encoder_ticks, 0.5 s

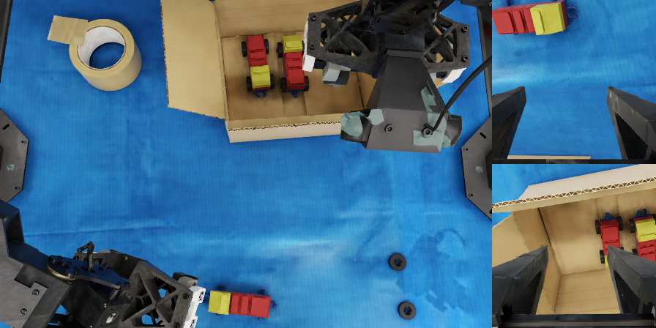R joints -10 -1 -2 0 94 -95, 60 -128 252, 0 -3 -100, 8 100 -3, 41. L joints -29 1 17 7 55 72, -182 100 153, -6 -30 -95, 24 92 -31, 55. Camera -135 11 681, 21 -2 -98, 1 -100 2
1940,2038,2030,2045,3120,966,41,1720,2061,2240,2125,2672,2872,55

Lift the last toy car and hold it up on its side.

2212,1914,2260,2053,3020,1625,42,1703,2127,2262,2198,2517,3295,55
